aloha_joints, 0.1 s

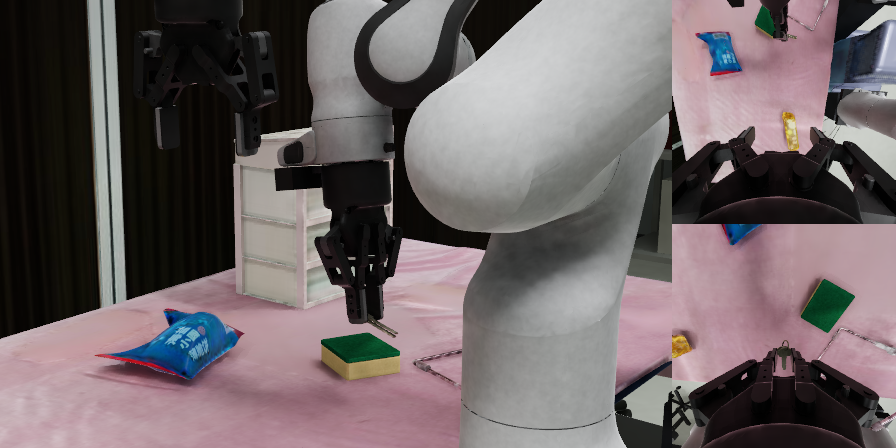R joints 25 3 9 -147 16 143 -24, 337 13 107, -17 9 -98, 1 -100 -9, 21. L joints 1 -41 1 -153 -1 112 44, 328 258 311, -2 -3 -100, -100 -6 2, 85. Camera -358 930 448, 61 -76 -21, -78 -63 0
[0.019, -0.708, 0.016, -2.673, -0.019, 1.952, 0.766, 1.00, 0.442, 0.051, 0.165, -2.557, 0.277, 2.502, -0.426, 0.25]

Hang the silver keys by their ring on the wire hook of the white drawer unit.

[0.019, -0.708, 0.016, -2.673, -0.019, 1.952, 0.766, 1.00, 0.406, 0.009, 0.140, -2.580, 0.297, 2.509, -0.495, 0.00]
